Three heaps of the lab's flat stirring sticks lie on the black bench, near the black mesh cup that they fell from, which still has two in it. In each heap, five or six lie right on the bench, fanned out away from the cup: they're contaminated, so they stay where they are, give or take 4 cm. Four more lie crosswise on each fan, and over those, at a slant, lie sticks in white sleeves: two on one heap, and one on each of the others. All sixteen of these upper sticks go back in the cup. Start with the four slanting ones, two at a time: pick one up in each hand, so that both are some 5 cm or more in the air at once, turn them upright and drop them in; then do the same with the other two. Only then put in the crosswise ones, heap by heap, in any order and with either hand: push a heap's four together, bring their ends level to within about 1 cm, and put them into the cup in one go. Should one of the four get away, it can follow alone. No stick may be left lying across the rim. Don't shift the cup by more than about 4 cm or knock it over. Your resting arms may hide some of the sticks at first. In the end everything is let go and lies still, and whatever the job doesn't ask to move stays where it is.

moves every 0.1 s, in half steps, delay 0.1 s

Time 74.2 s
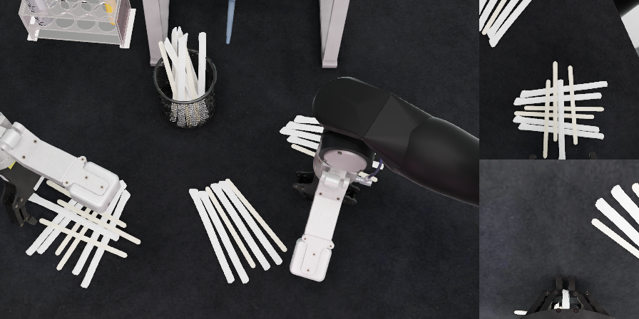C568 R533714319500600500404500526007e585608274 L437700316511599495456500410071e390598259

R504506498
R504506496
R504506496
R504506498
R504506498
R506500498
R508496499
R511498517
R513498537
R513500543
R511500541
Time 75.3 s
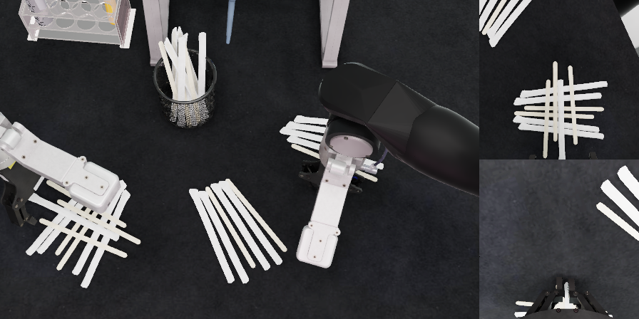C568 R536714324500600500403500526007e583608274 L437700316511599495456500410071e390598259

R509502533
R506502528
R501496512
R498488500
R505482518500500500535
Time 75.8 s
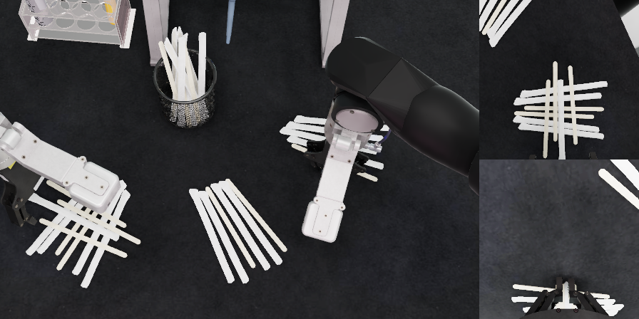C568 R537713330500600500404500526007e580609276 L437700316511599495456500410071e390598259

R511482537500500500535
R511482541500502500523
R506490526500502500506
R508496519
R505498518
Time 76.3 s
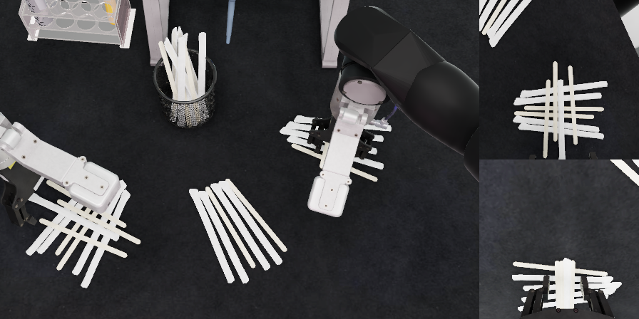C568 R539709337500600500404500527042e576609277 L437700316511599495456500410071e390598259

R505498518
R503500514
R503500512
R503500512
R503500514
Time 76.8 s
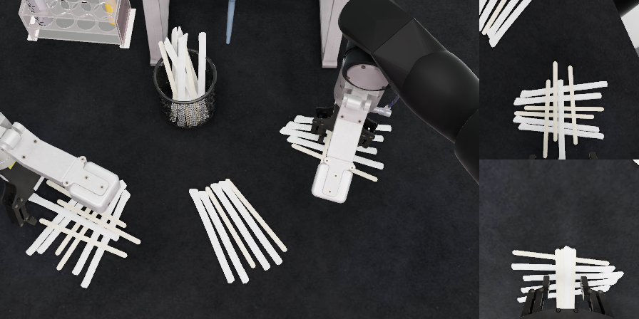C568 R540709341500600500404500527042e573610278 L437700316511599495456500410071e390598259

R503500510
hold
hold
hold
hold
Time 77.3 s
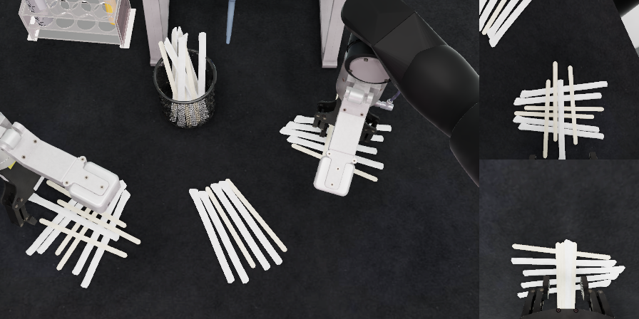C568 R541709343500600500404500527042e571611278 L437700316511599495456500410071e390598259

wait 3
R498506498
R498512498
R498516498
R500516498
R502516498
R504512498
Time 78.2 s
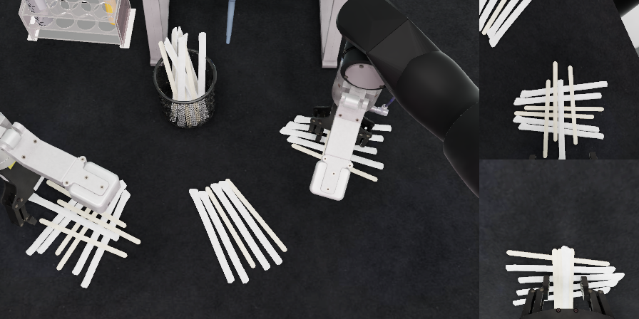C568 R540712343499600500404499527042e570612278 L437700316511599495456500410071e390598259

R502510500
R502506500500500500489
R502504500500500500489
R502504498500500500492
R502504498
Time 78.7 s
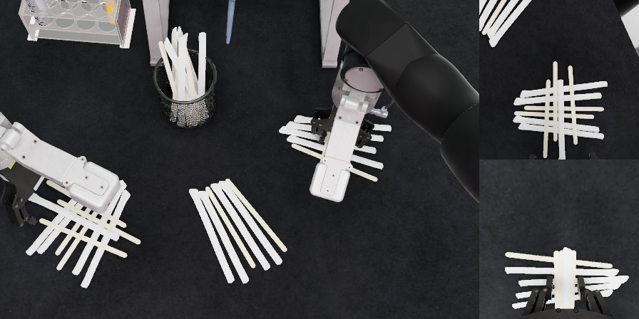C568 R540713343499600500404499527032e570613278 L437700316511599495456500410071e390598259

R500504498500500500489
R500504498500500500490
R500502498500500500493
R500502498500500500495
R500502498500500500495
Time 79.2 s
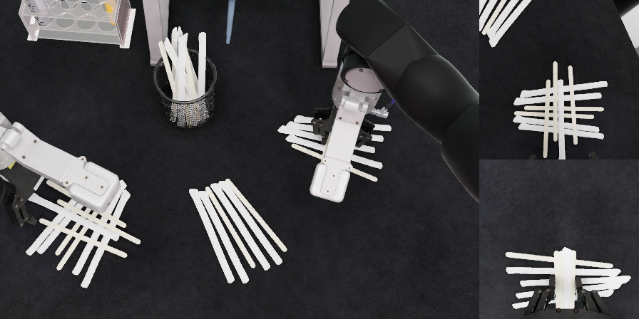C568 R540713343500600501404499527026e570613278 L437700316511599495456500410071e390598259

R500502498498500500495
R500502498498500500505
hold
hold
hold
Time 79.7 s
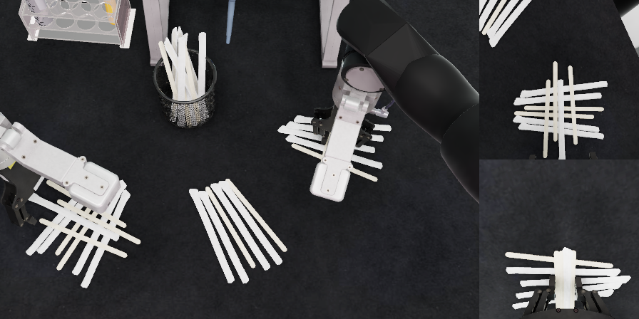C568 R540713343499600500404499527026e570613278 L437700316511599495456500410071e390598259

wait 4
R498484498
R498466498
R490434505500506506500
R485414511501516512500
R477412514499524518500
R471416514498528522500
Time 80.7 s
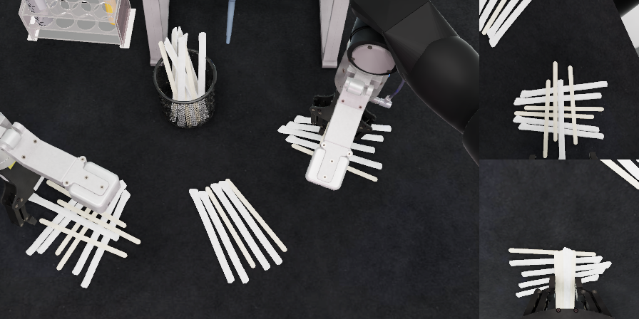C568 R537701342493600498407494535026e574608277 L437700316511599495456500410071e390598259

R465424515498528522500
R461428517498528522500
R459432515496528524500
R459436517496530524500e508470497
R459442517496530522500e508470497
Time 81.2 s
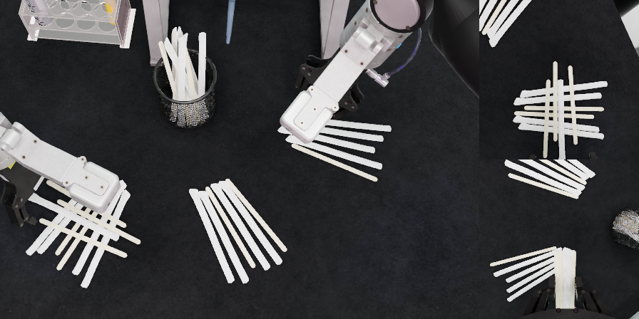C568 R526684344470595498423477559026e579603276 L437700316511599495456500410071e390598259

R463446519498528520500
R457450517498530524500
R455452517498530524500
R457454517496528524500
R457456517496528524500
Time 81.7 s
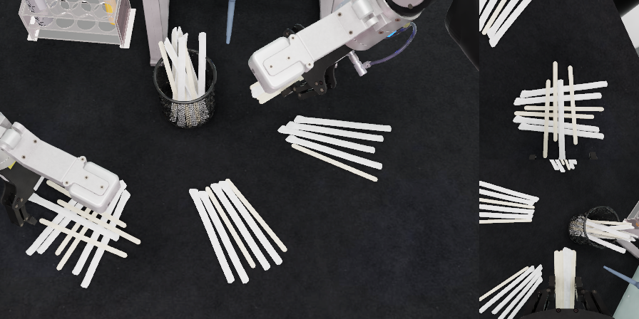C568 R514672348451587505448466579026e582600275 L437700316511599495456500410071e390598259

R459464517496530522500
R459466515496528524500
R459468517496528524500
R463472519496528524500
R463474517496528524500
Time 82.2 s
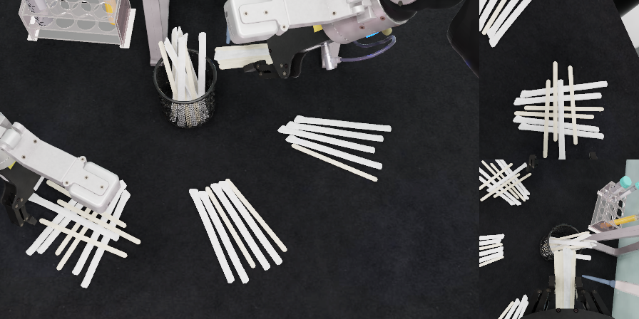C568 R503663352436575517480462590026e586602273 L437700316511599495456500410071e390598259

R465478517496530524500
R465480517496528524500
R469482516496528522500
R471484518494528523500
R471484516494528525500
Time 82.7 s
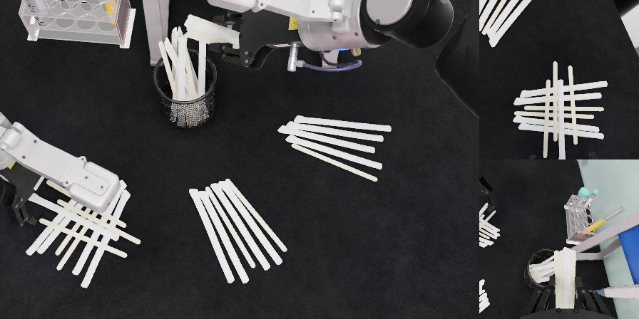C568 R493658357428561533514465593026e589607272 L437700316511599495456500410071e390598259

R475488518496530524500
R477490516496528524500
R479494516496528524500
R481494515496528524500
R483496513494528525500
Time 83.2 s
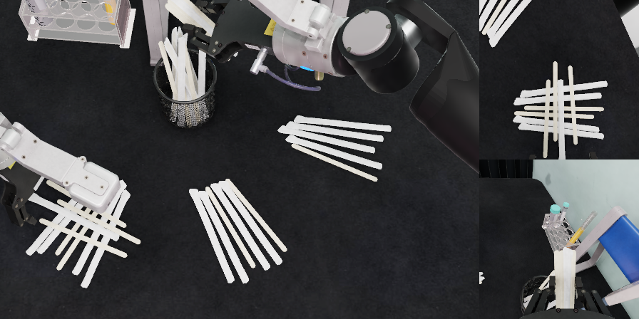C568 R488656362427547549542475587026e590615270 L437700316511599495456500410071e390598259

R485496515494528525500
R488498507497516514500
R492498507497514514500
R493494515498524520500
R492498507497518514500
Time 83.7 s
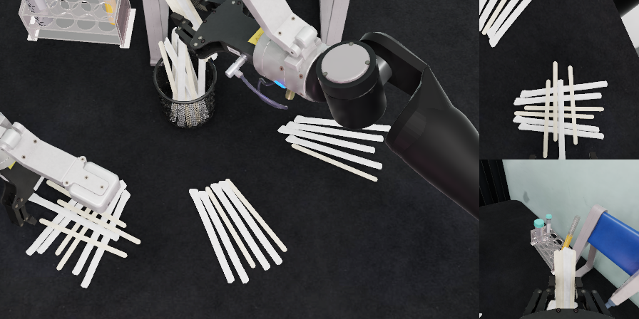C568 R485656365433536565566489575026e589624269 L437700316511599495456500410071e390598259

R490498503497516516500
R497494512498526522500
R492500507494528525500
R492500505494528525500
R494498504496524520500
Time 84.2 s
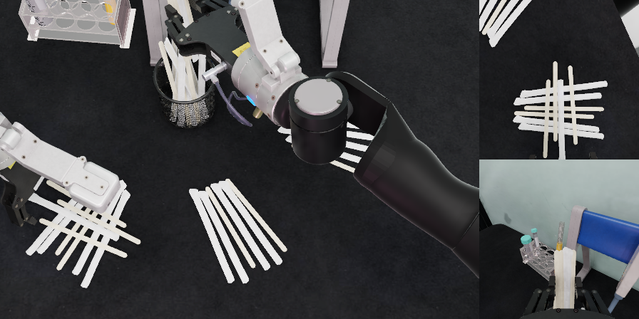C568 R484656367443527578581505558026e585632267 L437700316511599495456500410071e390598259

R496498502497518516500
R498496502499510510500
hold
R502494504
R502492504
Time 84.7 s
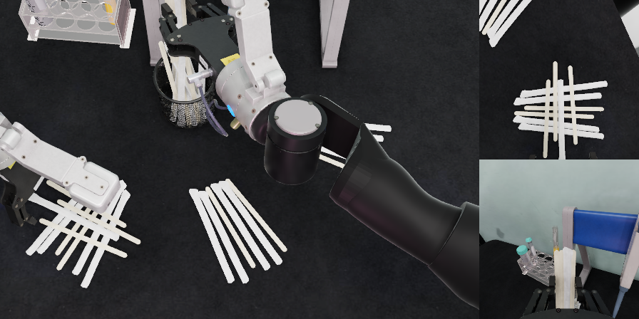C568 R483657367449524583586514549026e582637266 L437700316511599495456500410071e390598259

R502494504
R502496504
R502496502
hold
hold
hold
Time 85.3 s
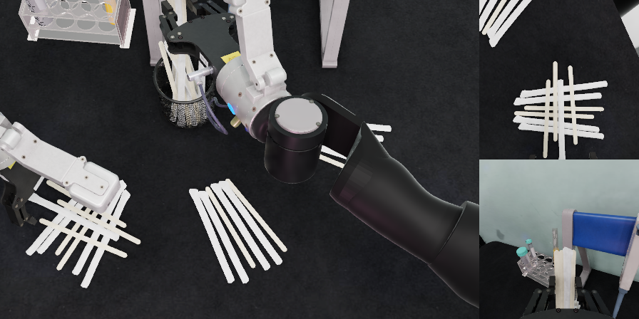C568 R483656368449524583586514549026e582637266 L437700316511599495456500410071e390598259

hold
R500512498
R500524494
R499546488
R499556484
R499558482
R497550484
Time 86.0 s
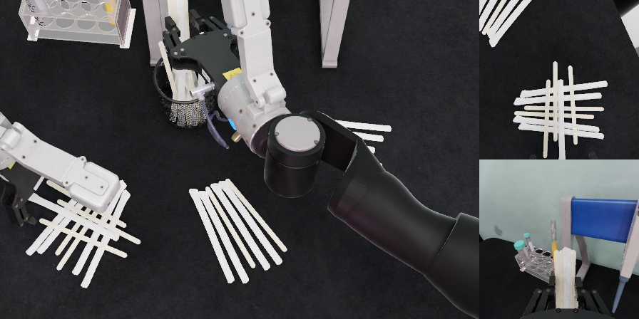C568 R483663366450523583586514548026e582640264 L437700316511599495456500410071e390598259

R497530490
R497526490
R497526490
R497528490
R497522492
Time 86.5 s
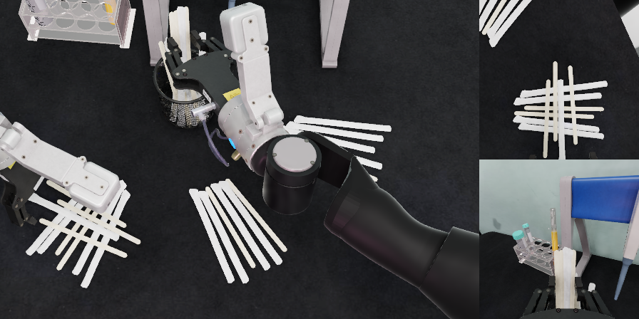C568 R483671364450523583586514548026e581643262 L437700316511599495456500410071e390598259

R498518494
R498520494
R498514494
R496514494
R496514494
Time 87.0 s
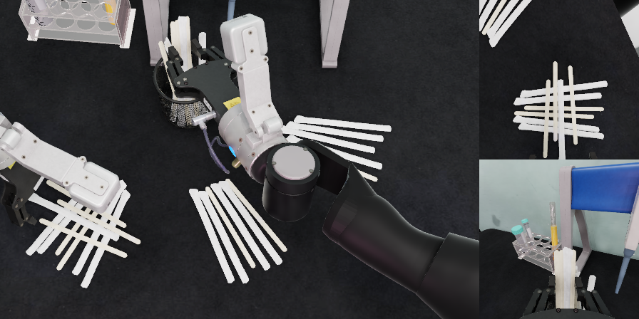C568 R483674363450523583586514548026e581644262 L437700316511599495456500410071e390598259

R498512494
R498510496500498498519
R498508496500498498519
R500506498500498500513
R498504498
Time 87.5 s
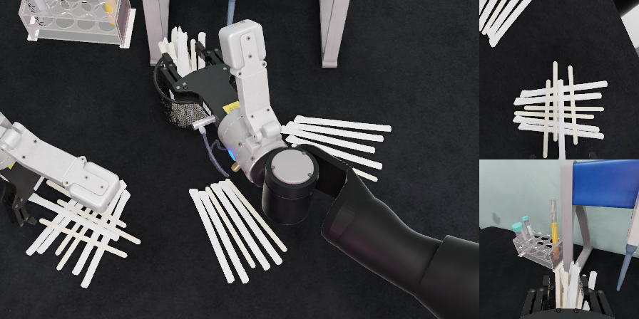C568 R483676362449524583586514549042e581644261 L437700316511599495456500410071e390598259

R500504500
R500504498
R500504498
R498504498
hold
hold
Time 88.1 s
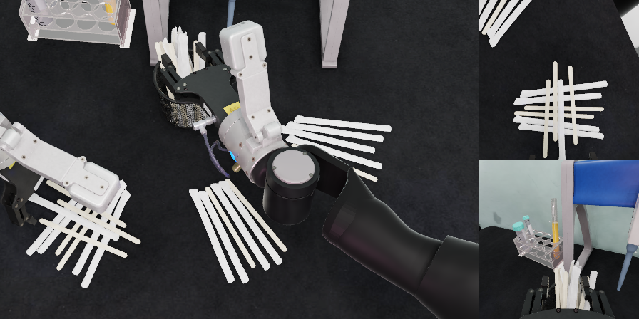C568 R483676362449524583586514549044e581644261 L437700316511599495456500410071e391598259

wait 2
R507492489502502498500 L508506495500500502500
R515482481 L515512493502500504500
R530474470502502500500 L527522486502500506500
R543468465502504500500 L533528479500500506500
R552468468504504500500 L533530479501502508500
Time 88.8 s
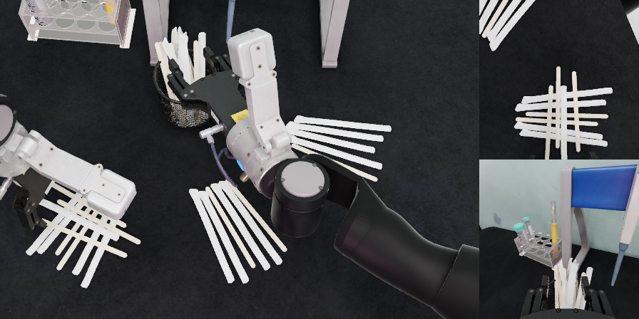C568 R487673358450523584587513548044e587643259 L440703315508600497457501410071e392598261

R554470472504504500500 L527530482503500508500
R560478477504504498528 L521530484502500506500
R561480479504504498528 L515530487500502506500
R565482485504504500518 L509526491500500506500
R565484487504504500500 L506524494502500506500e504522506
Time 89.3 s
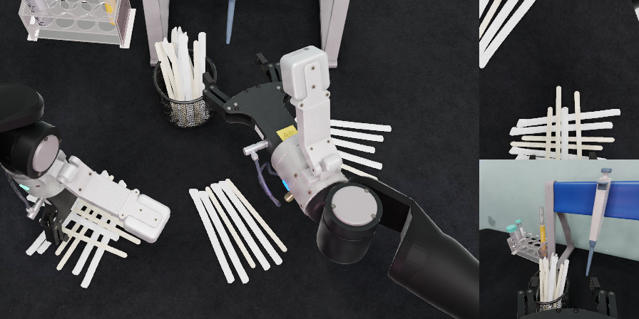C568 R502667351453520586588510546070e600640252 L446709313502600499457500410071e396600264

R565488491504504498500e539492461 L502520494e500522502
R562490493504504500500e535494461 L505518492
R564494495502506500500 L500512496
R564494497504504498500 L500508498
R562494497504504500500 L500502500500500500486
